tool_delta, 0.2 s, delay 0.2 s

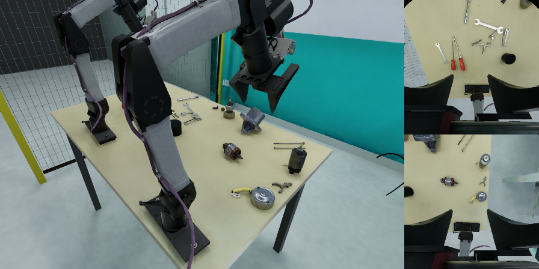R 151 231 533, 40 84 35, 68 -2 -74, 87. L -273 215 1063, 37 87 31, 62 1 -78, 87. Camera 529, 0 53 85, 100 0 0

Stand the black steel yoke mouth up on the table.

R480439515500518502500
